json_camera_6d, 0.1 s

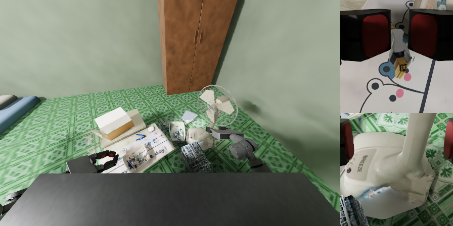R 431 153 936, 3 -3 100, 100 -1 -3, 106. L -458 362 818, 54 -2 84, 76 45 -47, 3. Base. Camera 923, -1 -71 -70
{"right": {"position": [0.431, 0.153, 0.936], "rotation": [-0.010, -1.000, -0.026, 0.999, -0.009, -0.034], "gripper": 0.106}, "left": {"position": [-0.458, 0.362, 0.818], "rotation": [0.369, -0.893, -0.260, 0.758, 0.450, -0.472], "gripper": 0.003}, "base": [0.000, 0.000, 0.000]}

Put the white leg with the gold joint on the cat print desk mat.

{"right": {"position": [0.430, 0.153, 0.936], "rotation": [-0.010, -1.000, -0.026, 0.999, -0.009, -0.034], "gripper": 0.106}, "left": {"position": [-0.467, 0.368, 0.820], "rotation": [0.367, -0.894, -0.258, 0.761, 0.448, -0.469], "gripper": 0.000}, "base": [0.000, 0.000, 0.000]}
